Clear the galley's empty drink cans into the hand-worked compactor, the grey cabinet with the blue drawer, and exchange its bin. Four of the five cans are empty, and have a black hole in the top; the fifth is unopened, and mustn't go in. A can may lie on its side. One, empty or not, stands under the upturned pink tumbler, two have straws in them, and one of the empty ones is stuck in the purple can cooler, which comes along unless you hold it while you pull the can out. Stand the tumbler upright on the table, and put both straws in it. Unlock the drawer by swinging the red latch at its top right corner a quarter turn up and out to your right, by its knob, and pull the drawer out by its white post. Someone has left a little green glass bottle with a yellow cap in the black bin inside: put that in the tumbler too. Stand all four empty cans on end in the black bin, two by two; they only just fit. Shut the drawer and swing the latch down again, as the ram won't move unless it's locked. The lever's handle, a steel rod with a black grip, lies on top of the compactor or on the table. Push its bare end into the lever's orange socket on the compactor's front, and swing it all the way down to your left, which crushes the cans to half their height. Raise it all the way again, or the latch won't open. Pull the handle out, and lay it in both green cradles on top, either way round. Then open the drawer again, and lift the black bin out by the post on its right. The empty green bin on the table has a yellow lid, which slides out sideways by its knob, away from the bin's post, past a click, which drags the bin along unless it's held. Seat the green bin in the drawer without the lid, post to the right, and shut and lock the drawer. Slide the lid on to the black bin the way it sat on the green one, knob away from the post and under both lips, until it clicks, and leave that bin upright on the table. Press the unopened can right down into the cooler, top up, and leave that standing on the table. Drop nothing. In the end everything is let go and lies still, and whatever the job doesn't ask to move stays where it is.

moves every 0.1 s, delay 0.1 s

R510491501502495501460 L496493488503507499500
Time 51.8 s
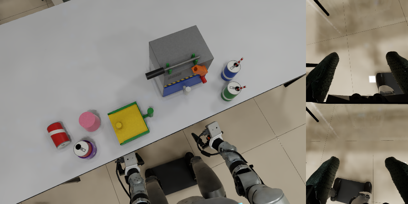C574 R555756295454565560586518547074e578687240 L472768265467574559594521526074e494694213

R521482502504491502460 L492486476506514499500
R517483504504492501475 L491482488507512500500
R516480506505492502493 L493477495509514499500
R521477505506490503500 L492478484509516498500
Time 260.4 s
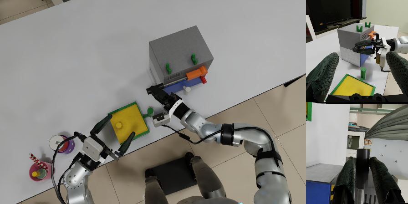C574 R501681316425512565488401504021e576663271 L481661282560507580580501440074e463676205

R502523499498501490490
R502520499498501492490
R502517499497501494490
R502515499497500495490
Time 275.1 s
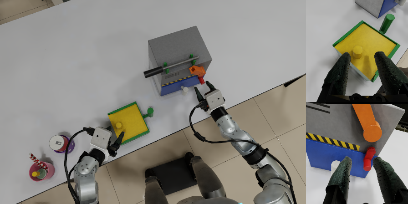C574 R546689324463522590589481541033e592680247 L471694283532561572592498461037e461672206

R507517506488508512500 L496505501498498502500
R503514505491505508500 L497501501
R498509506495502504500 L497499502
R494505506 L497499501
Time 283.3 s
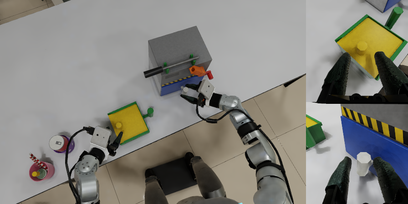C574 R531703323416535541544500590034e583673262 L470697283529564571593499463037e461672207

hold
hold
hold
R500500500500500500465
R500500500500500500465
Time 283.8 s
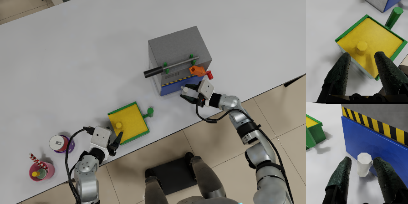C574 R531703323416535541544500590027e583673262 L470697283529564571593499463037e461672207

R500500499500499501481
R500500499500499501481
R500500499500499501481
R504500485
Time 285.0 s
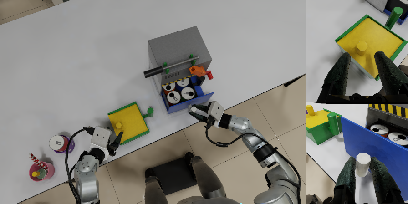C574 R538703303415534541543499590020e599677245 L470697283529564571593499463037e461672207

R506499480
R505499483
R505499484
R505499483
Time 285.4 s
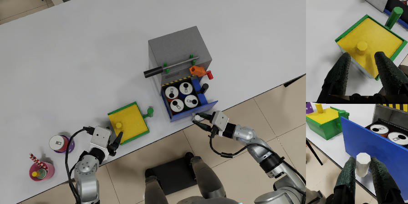C574 R540703296416534541544499590020e603676238 L470697283529564571593499463037e461672207

R504499485
R503499488
R503499489
R503499489
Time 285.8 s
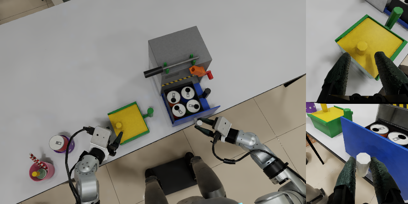C574 R542703292416534541544500590020e605675234 L470697283529564571593499463037e461672207

R503499489
R503499490
R502499492
R501499495
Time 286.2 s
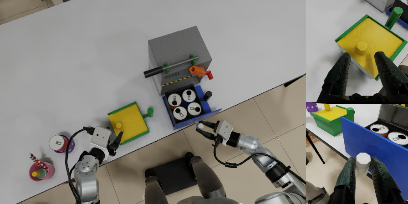C574 R543703289416534541544500590020e606674232 L470697283529564571593499463037e461672207

R500499496
R500499497
R500499497
R500499497
R500499497
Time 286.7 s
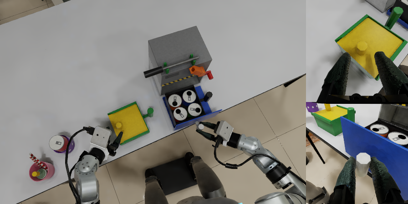C574 R543703289416534541544500590020e606674232 L470697283529564571593499463037e461672207

R500500497
R500499498
R500499498501499500521
R500499498501499500521
R501501499500500500516
R504506501
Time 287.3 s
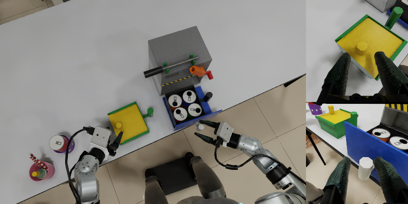C574 R542702288414532540542499591038e606674231 L470697283529564571593499463037e461672207

R503505501
R503504501
R502502501
R516489494
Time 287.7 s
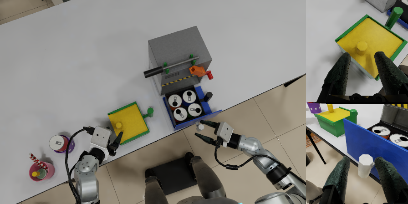C574 R543703288415533540542500591039e607673231 L470697283529564571593499463037e461672207

R530477487
R528462501498499495500
R518454520497499491500
R512462531494499488500
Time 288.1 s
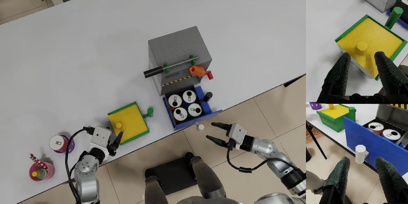C574 R552696286417540539542499591039e612665229 L470697283529564571593499463037e461672207

R512473534492501487500
R511482530493502489500
R512496532492503488500
R510504532492503488500
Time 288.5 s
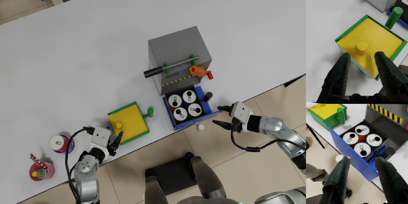C574 R555687297424556534540498591039e614655243 L470697283529564571593499463037e461672207

R510509530492503487500
R511514523493503488500
R510514519495503490500
R508511517497503492500
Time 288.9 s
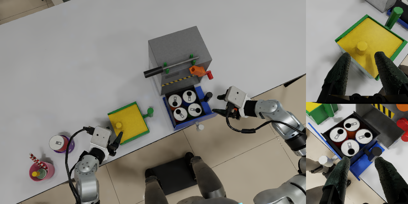C574 R556689306433568530541500591039e609653253 L470697283529564571593499463037e461672207

R506508515498502494500
R505504513499502495500
R505502512499502496500
R504501512500501496500
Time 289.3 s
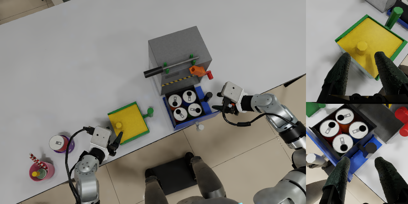C574 R558693310438574528542501591039e606653258 L470697283529564571593499463037e461672207

R503500512500501497500
R502500512500501497500
R502498510
R502496508
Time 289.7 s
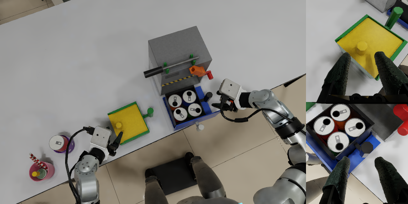C574 R558695312441577526542501591039e604653260 L470697283529564571593499463037e461672207

R502495506
R500493506
R500493506
R500493506
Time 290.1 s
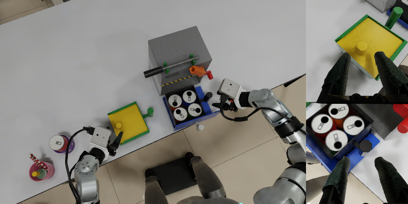C574 R558696312442577526542501591039e603653260 L470697283529564571593499463037e461672207

R500494505
R499495503
R499496502
R500498501
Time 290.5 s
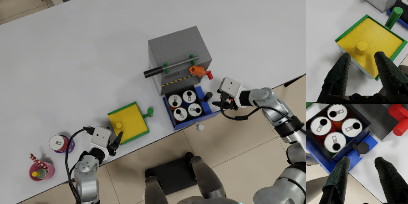C574 R558695314442577527543500590039e603653261 L470697283529564571593499463037e461672207

hold
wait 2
R495506503
R491511505
R491514506
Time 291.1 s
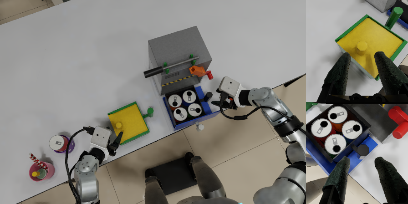C574 R557695314441576527542500591039e603654261 L470697283529564571593499463037e461672207

R496512503
R497510502
R496509502
R494509503
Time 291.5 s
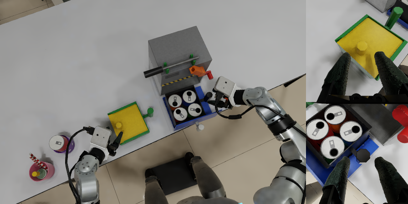C574 R555698316441576527543500590039e600656263 L470697283529564571593499463037e461672207

R495509503
R495509502
R495508502
R495507502
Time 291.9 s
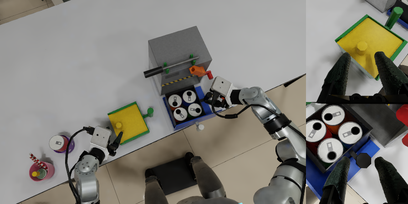C574 R553700317441576527543500590039e598657264 L470697283529564571593499463037e461672207

R498505501
R499503500
R499502499
R499502499
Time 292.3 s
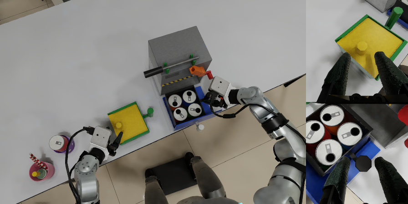C574 R552701317442576528543500590039e597658264 L470697283529564571593499463037e461672207

R499502499
R499502499
hold
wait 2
R500500500500501500461
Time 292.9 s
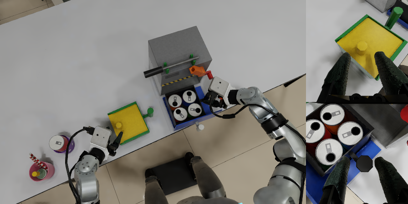C574 R552702317442577527542500591039e597658264 L470697283529564571593499463037e461672207

R500500500500501500461
R500500500500500500476
R500500500500500500479
R500500500500500500479
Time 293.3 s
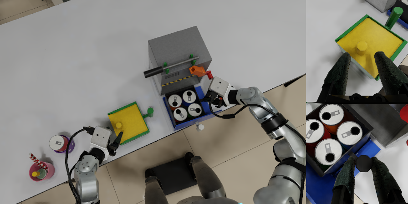C574 R552702317442577528543500590022e597658264 L470697283529564571593499463037e461672207

R500500500500500500479
R500489502
R500478504
R513477509
R523480513
R533487514501503502490
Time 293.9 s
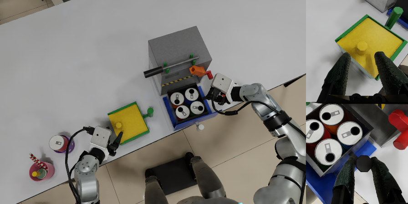C574 R555698318443578527543500590022e598655265 L470697283529564571593499463037e461672207

R538491513502506501490
R533493510502505501490
R533494507502508501490
R536494504502510501490
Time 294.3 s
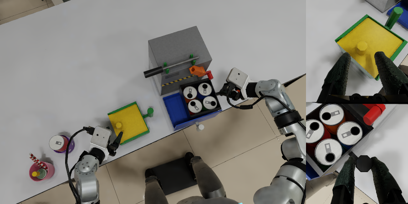C574 R567696322445578530549500587022e600653263 L470697283529564571593499463037e461672207

R534494503502510501490
R532492502502511502490
R535492500501512502490
R539492498501514501490
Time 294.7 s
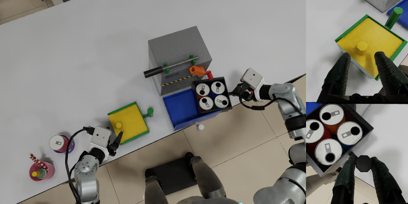C574 R580697321451579537560500580022e605652260 L470697283529564571593499463037e461672207

R538493498501515501490
R539493499501517501490
R530493501501514502490
R527495504503516502490
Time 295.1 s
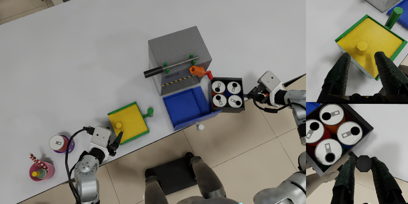C574 R594697319459580544574501567022e609651255 L470697283529564571593499463037e461672207

R527500506504519502490
R524501509504521501490
R518500512504521502490
R515499513503522502490
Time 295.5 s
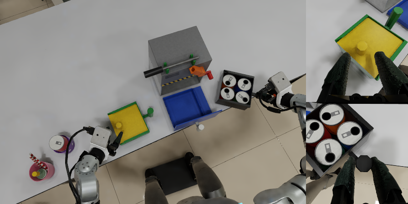C574 R603699321470578554587500549022e610652253 L470697283529564571593499463037e461672207

R514499512502523501490
R511498513502523500490
R509498513502522500490
R505496510502514501490
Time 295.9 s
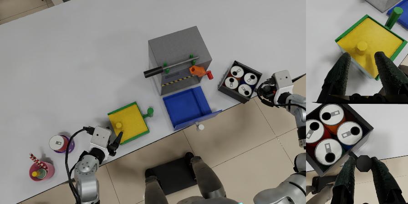C574 R607701324486578561597499523022e608655254 L470697283529564571593499463037e461672207

R504499506502507500490
R504501504502503500490
R501503504
R502501505503501499490
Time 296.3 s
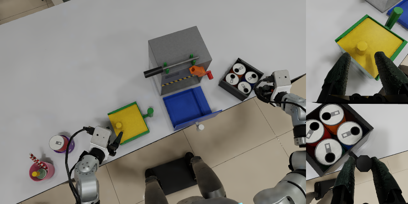C574 R608703325492578562599500513022e607657255 L470697283529564571593499463037e461672207

R502502505
R503504504
R503503502
R502502500
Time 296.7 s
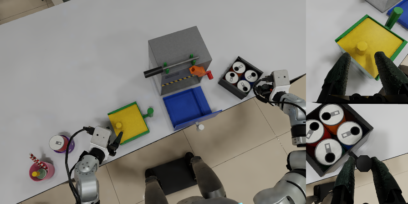C574 R608704327492577564599500513022e606658255 L470697283529564571593499463037e461672207

R502502499
R502502499
R502502499
R502502499
R502502499
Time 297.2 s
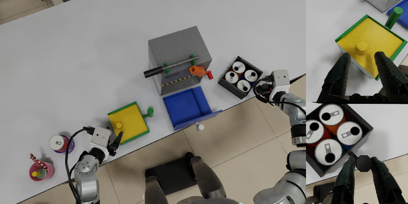C574 R608704327492576564599500513022e606658255 L470697283529564571593499463037e461672207

R502502498
R502502498
R501502498
R501502498499501500519
R501502499499501500519
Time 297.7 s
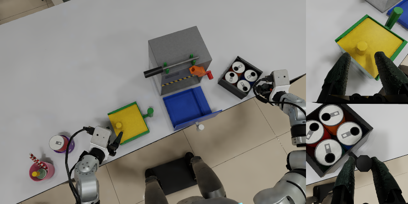C574 R608704327492576564599500513023e606658255 L470697283529564571593499463037e461672207

R501501499499501500515
hold
R499497502
R499497502
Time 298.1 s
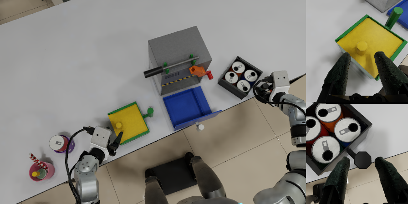C574 R608705326493577563599499512040e606658255 L470697283529564571593499463037e461672207

R499497502
R500480491
R501463479
R486464480501495502500
R469472488501491504500
R460485494500488504500
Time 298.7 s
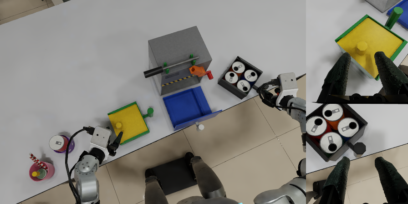C574 R607696321492577563599498514040e611655250 L470697283529564571593499463037e461672207

R460492494499487503500
R459496495499487502500
R457499494498487503500
R456500493498487503500
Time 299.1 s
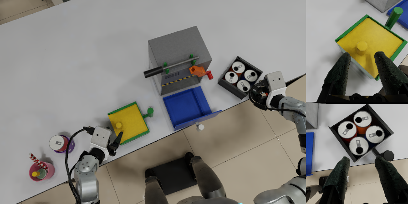C574 R593692319480577561596502530040e610655251 L470697283529564571593499463037e461672207

R458500493498487502500
R458501492498486502500
R458501491498486502500
R458502490498487502500
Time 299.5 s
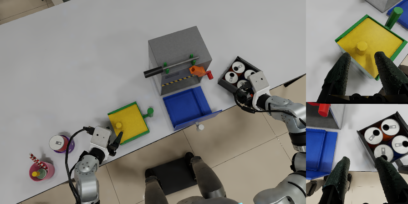C574 R578691318468577556589504545040e607657254 L470697283529564571593499463037e461672207

R458502490499487503500
R458503489500486503500
R458502489500486502500
R458502490501487502500
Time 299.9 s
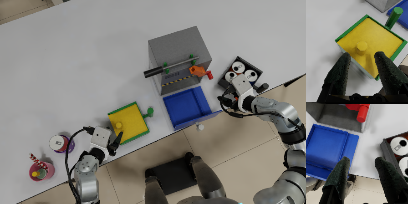C574 R563692315457576550581507559040e604659258 L470697283529564571593499463037e461672207

R459503490501487501500
R460504489501487501500
R460503489501487500500
R460504489501488499500
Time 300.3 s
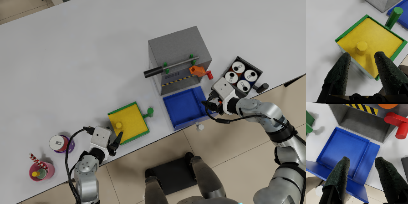C574 R548692312448574543570507571040e599661261 L470697283529564571593499463037e461672207

R460505489501488499500
R461506489501489498500
R461506489501489498500
R461506489501489497500e477498512
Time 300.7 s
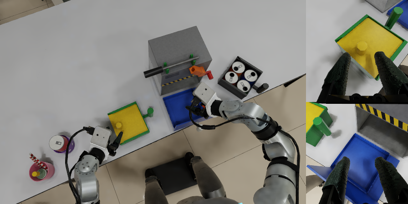C574 R533692308442573536558506581040e591663266 L470697283529564571593499463037e461672207

R462507489501489497500e476497512
R460507488500489497500
R462507488500490498500
R475505493501494498500
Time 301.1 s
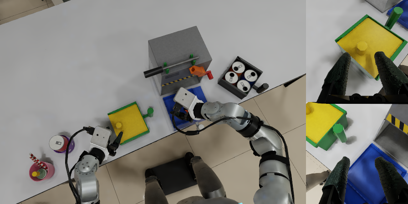C574 R520694304440575530547503588040e582662270 L470696283529564571593499463037e461672207

R480505495501495498500
R480502495501495498500
R479501495501495499500
R482501495501495499500
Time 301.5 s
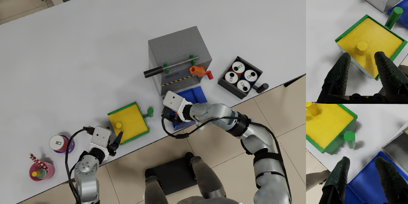C574 R513696302441576527542501591040e576662271 L470696283529564571593499463037e461672207

R485501496501496499500
R487500497501497500500
R488500497500497500500
R488499497500497500500
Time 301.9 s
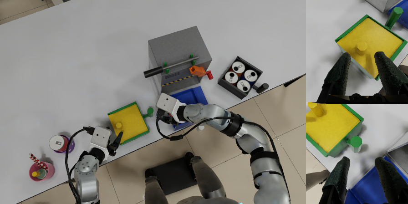C574 R509697301441577525538500592040e573661272 L470696283529564571593499463037e461672207

R487499496501497500500
R488499496501497500500
R491498498
R494497499
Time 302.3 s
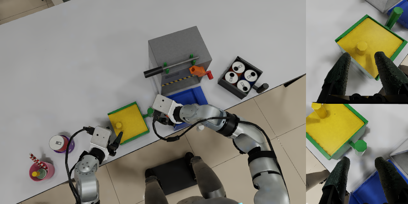C574 R506697300441577523536500593040e570661272 L470696283529564571593499463037e461672207

R495497499
R495497499
R495497499
R495497499
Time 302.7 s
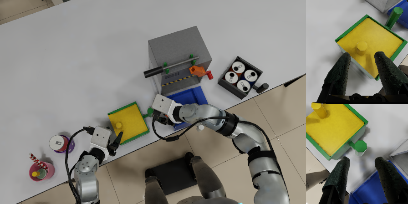C574 R506697300441577523536500593040e570661272 L470696283529564571593499463037e461672207

R496498499
R498499499
hold
hold
